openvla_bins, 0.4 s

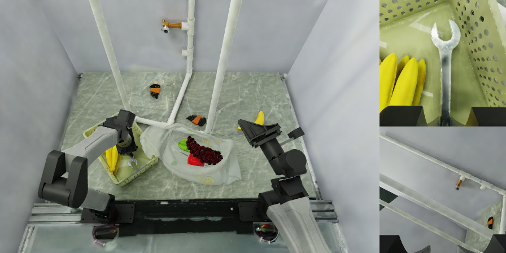R 171 -8 759, -44 -87 25, 24 15 96, 41. L -255 118 993, -9 24 97, 95 -26 15, 14. Camera 953, 3 -52 -86

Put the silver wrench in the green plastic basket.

129 128 128 128 128 128 139 128 129 128 127 128 129 0
